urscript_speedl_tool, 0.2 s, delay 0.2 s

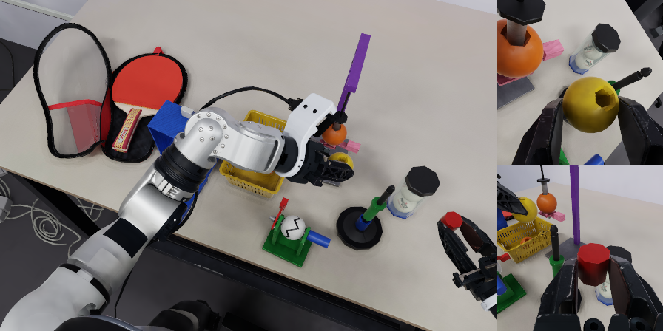R 274 504 182, -32 17 93, 95 1 32, 22. L 133 517 279, 79 59 16, 49 -46 -74, 39. Camera 687, 0 88 48, 100 0 0

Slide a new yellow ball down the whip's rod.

speedl(in_tool([0.000, 0.000, 0.000, 0.00, 0.00, 0.00]), a=5) # right
rq_move(255) # right
speedl(in_tool([-0.001, 0.005, 0.002, 0.00, 0.00, 0.00]), a=5) # left
rq_move(156) # left
